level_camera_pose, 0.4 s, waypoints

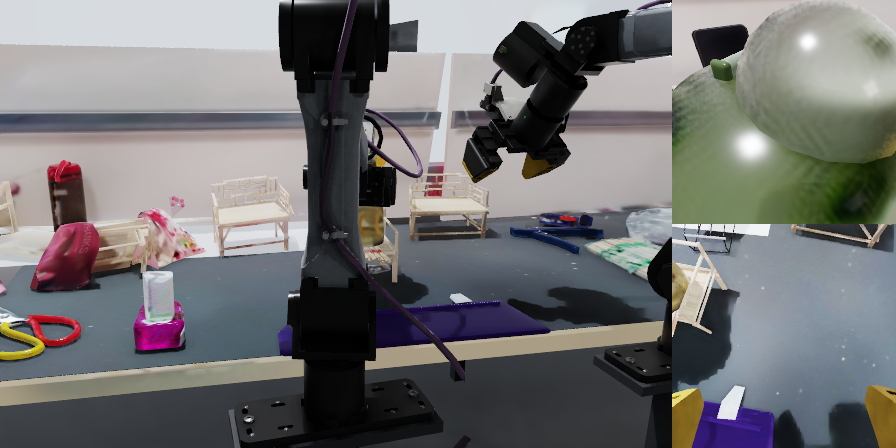R 261 142 876, -24 78 58, 93 0 38, 92. L 38 175 937, 18 22 96, 98 0 -18, 77. Camera 339, 0 25 97, 100 0 0
R565536469476578558593500538092 L510544484518522596598500482077

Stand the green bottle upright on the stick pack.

R565536469476578558592500538093 L510545484518523596598499482042
